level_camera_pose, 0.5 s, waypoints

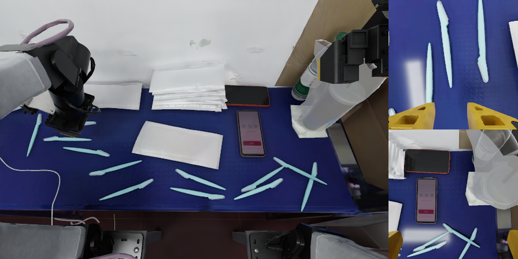R 271 241 231, -1 88 47, 100 0 1, 94. L -321 437 241, -45 89 5, 14 1 99, 27. Camera 541, -1 89 45, 100 1 0
R568560308499588547600500501094 L420609310455589505514501599027

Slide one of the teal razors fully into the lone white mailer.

L413618310448586499501502600026
